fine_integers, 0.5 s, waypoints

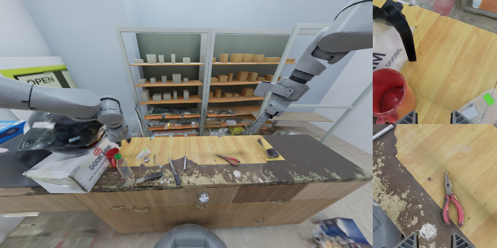R 472 -300 334, 17 20 -97, 76 -64 0, 32. L 533 396 195, 43 31 -85, 50 -87 -7, 32. Base. Camera 48 27 636, 84 0 -54, -1 -100 0
47158,-30007,33375,-27279,-12684,-3613,3167,53275,39596,19459,-27478,-7016,-7564,3167,0,0,0

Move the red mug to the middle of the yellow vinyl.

47141,-30000,33374,-27279,-12681,-3612,3348,56832,47716,11780,-23787,-13229,-7859,3284,-19,12,0
